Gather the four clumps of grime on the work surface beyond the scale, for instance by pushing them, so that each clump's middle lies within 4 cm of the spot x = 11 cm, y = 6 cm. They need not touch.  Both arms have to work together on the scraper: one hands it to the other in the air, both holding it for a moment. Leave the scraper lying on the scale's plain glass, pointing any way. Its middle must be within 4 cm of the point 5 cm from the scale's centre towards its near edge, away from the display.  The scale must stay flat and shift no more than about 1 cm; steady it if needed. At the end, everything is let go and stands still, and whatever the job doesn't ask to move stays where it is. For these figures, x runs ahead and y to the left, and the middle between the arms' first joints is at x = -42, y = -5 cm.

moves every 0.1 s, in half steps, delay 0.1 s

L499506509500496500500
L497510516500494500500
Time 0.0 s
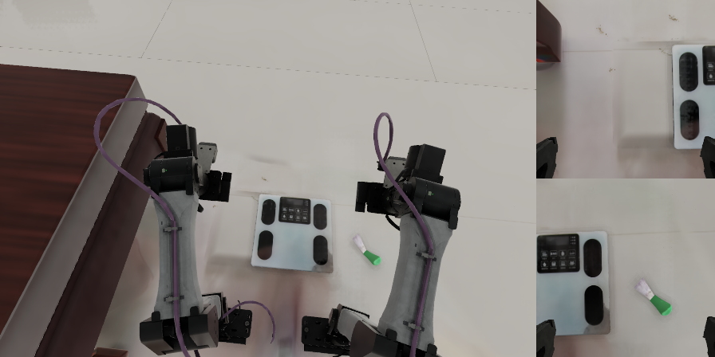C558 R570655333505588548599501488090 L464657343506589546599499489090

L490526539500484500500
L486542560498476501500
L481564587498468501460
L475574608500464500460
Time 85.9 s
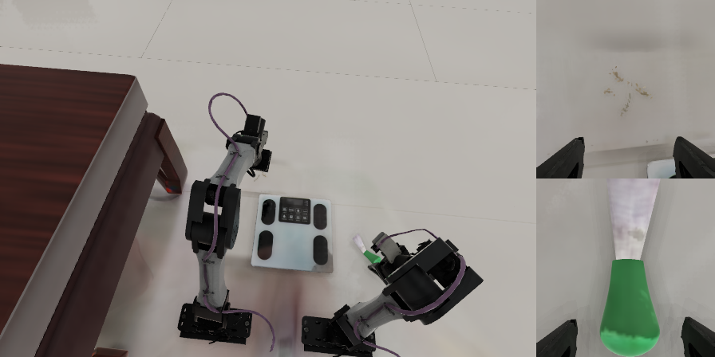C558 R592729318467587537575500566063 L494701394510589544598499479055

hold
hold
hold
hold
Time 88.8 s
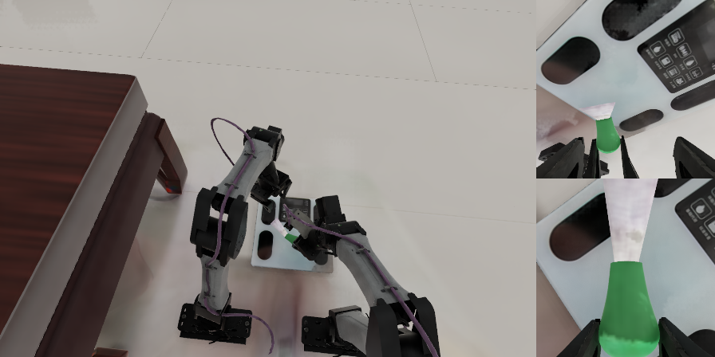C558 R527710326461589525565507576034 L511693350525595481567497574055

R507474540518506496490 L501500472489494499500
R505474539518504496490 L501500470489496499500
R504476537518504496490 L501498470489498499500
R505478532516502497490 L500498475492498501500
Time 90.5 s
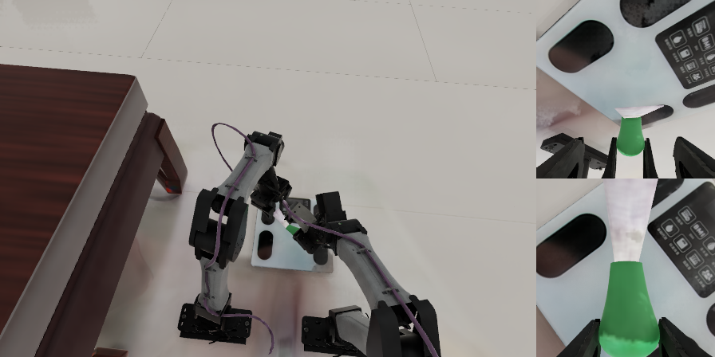C558 R527706331464587533566500575034 L511697344525593474565503576055

L506554517506504498500
L508546518508504497500
L509530520508504497500
L505526521508504499500
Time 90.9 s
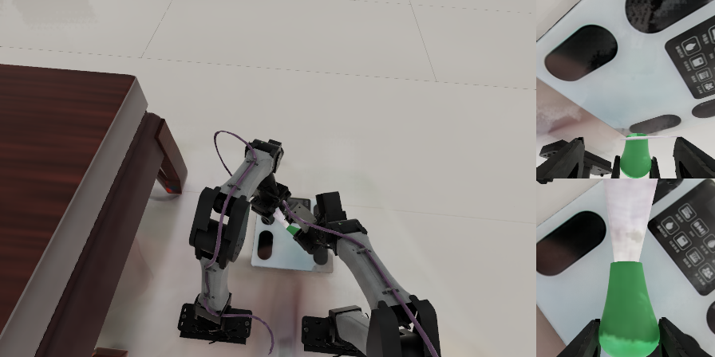C558 R528707331465588532567500574034 L511702343526593474566503575055

R495498504 L502522525509504501500
R495498504 L501520523507504502500
R495498504 L501520523507502502500
R495498504 L501520523507502502500
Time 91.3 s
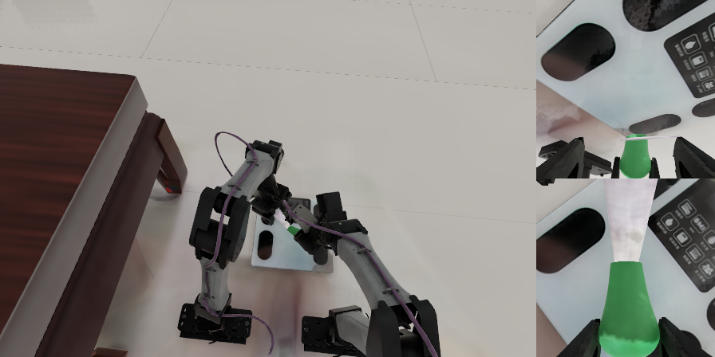C558 R528707331464588532567500574034 L511702343526593474566502575055

R497498503 L500520519505502503500
L496514508
R505504496 L496506499
R505504496 L497500497
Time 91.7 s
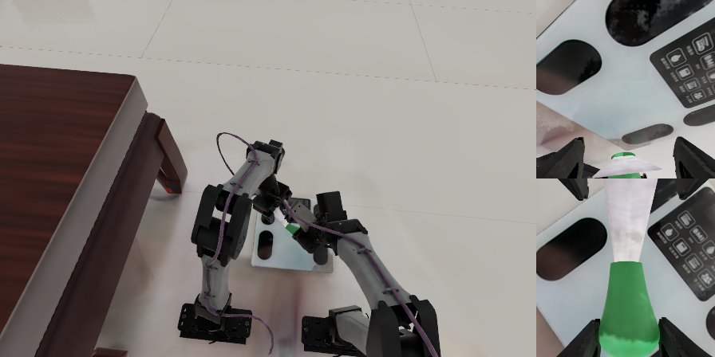C558 R527706332462586533566500575034 L512705346525594477566500575055

R505504496 L498498494
R505504496 L498498494
R505504496 L498498494
R505504496 L498498494
R505504496 L499498496
R503504497 L499498496
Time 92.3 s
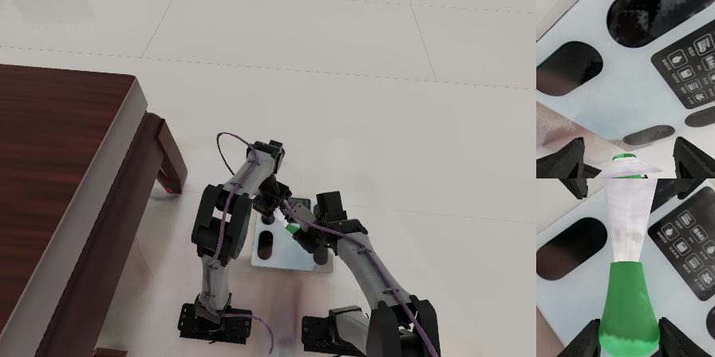C558 R527706332462587533566500575034 L511705346525594477567501575055

R503504497
hold
hold
hold
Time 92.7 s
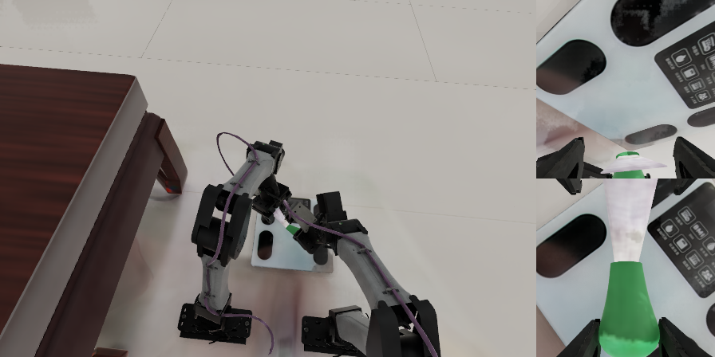C558 R527706331463587532566500575034 L511705345525594476567502575055

L503498501502500499460
L503498501502500499460
L501498502502500499462
L500498500500500500469
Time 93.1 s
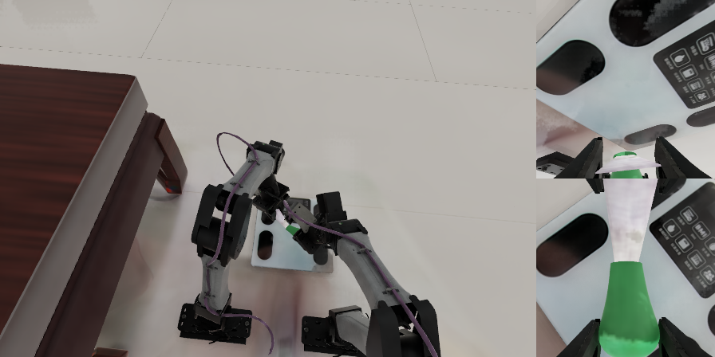C558 R527706331463587532566501575034 L511705346525594476567501574032

L500498500500500500469
L500498500500500500469
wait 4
R501500502499502498530
R501500502499502498530
R501500502500502500526
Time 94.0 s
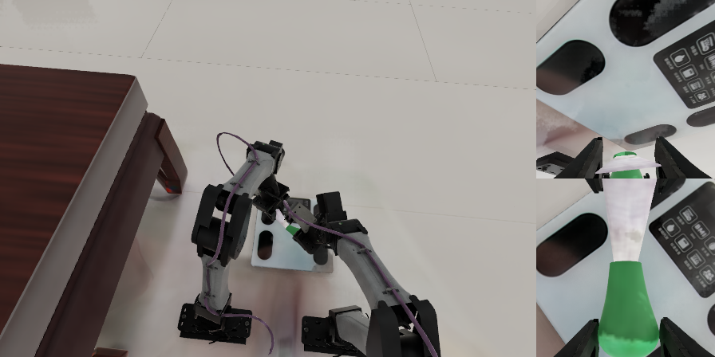C558 R528706331464588532567500574061 L511705345525594476567502574032

R496498499
R494498500
R494498500
R494498500
R514466487
R537434473
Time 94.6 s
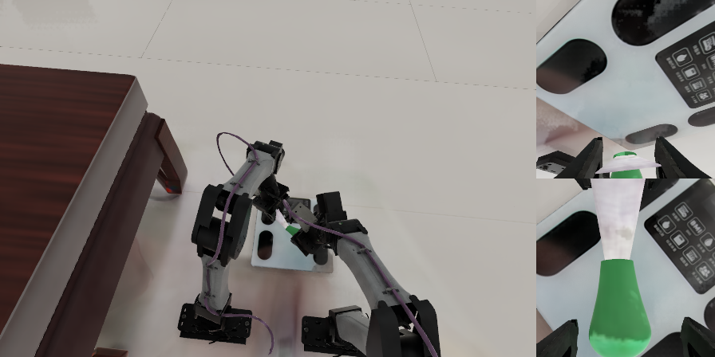C558 R528706331465588532567500574062 L511705345525594476567502574032

R576408462507514508500
R604402452513530513500
R596438446510536516500 L517508482
R574468452508536518500 L533518461499500503490
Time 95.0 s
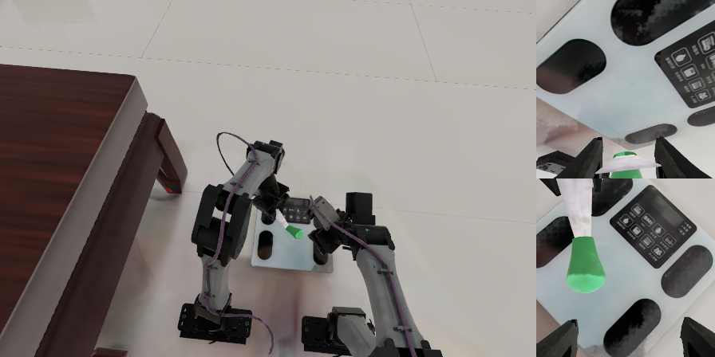C558 R543692329468583546578495562062 L511705345525594476567502574032

R531492466501518516500 L540556451497500505490
R502508476496504512500 L538586451497498505490
R486512484494494508500 L523584475499494504490
R487512486494494506500 L514574497503492503490
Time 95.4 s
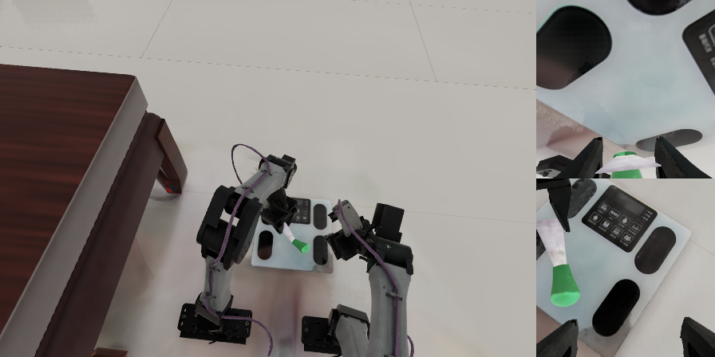C558 R551688326472579555586497550062 L517713336520594471570507571032

R487512487494494506500 L506554513504492501490
R489512487493494504500 L502546506503494501490
R492512488495496504500 L498532501
R495508491 L499526496
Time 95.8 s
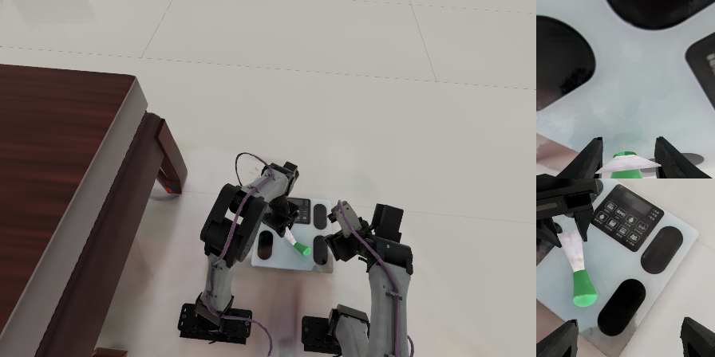C558 R549689325469579552585499552062 L519720338521594474568505573032

R499504496 L496522495
L495520491
L494520489495498504490
L494518487495498504490
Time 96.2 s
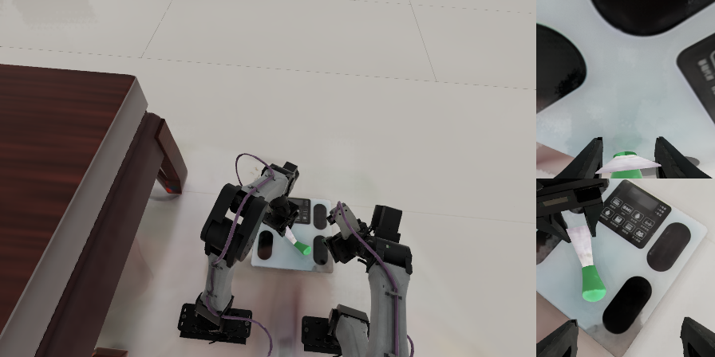C558 R549690324468580551585501553062 L519721339522594475568504573032

L494518489495496504490
L495514491
L496508495
hold
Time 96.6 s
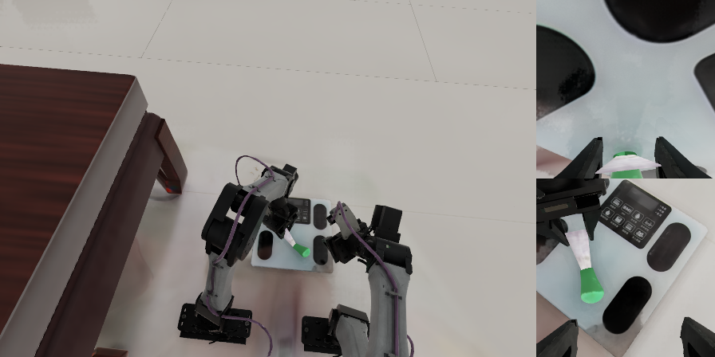C558 R549690324468580551585501553062 L518723337520594474567506574032

hold
hold
L500498500500502500529
L500498500500502500529
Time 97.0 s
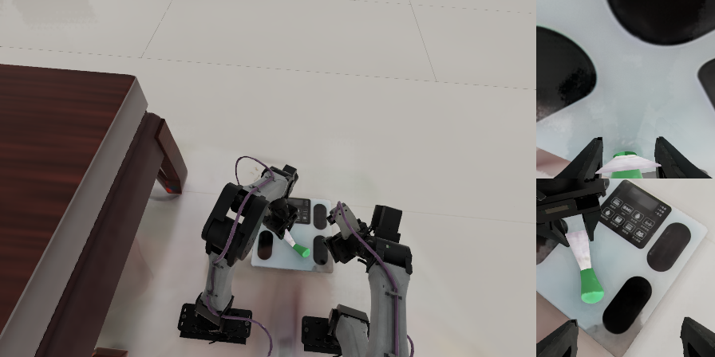C558 R549690324468580551585501553062 L518723337520594474566506574033

L500498500500502500525
hold
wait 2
L502464499
L501430497503500501500
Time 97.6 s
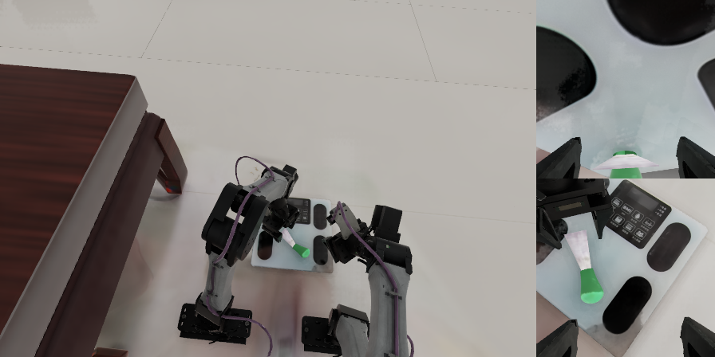C558 R549690324468580551585501553062 L518723337520594473566507574059

L510382492519500513500
L516342486538502525500
L522344478547502533500
L514370478548496536500
